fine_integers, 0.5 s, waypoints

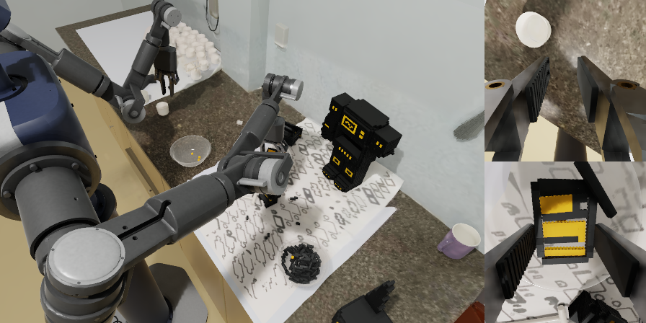R 626 -52 65, 11 1 -99, 54 -84 5, 52. L 453 416 141, -8 3 -100, 66 -75 -7, 26. Camera 83 -656 933, 38 55 -74, 83 -56 0
62574,-5156,6471,29920,8788,1719,5250,45282,41617,14064,-28821,-10965,915,2602

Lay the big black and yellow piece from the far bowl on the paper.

62675,-5212,9175,29899,8762,1717,4838,45291,41617,14067,-28803,-10978,912,2898
